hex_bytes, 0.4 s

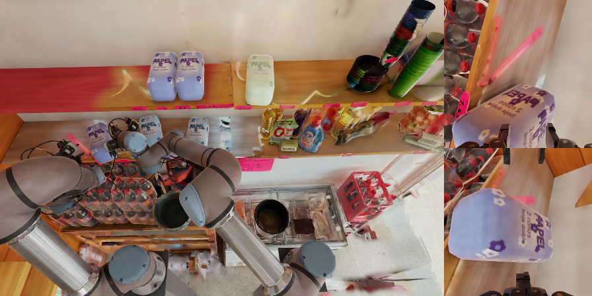R -526 952 727, -61 58 53, -27 -79 55, 0. L -678 949 651, -1 57 82, -27 -79 55, 41. Camera 1096, -1 82 57, 100 1 0

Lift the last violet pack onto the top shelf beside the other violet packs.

7BD7B591F800800800FFF8487BB918800800800898
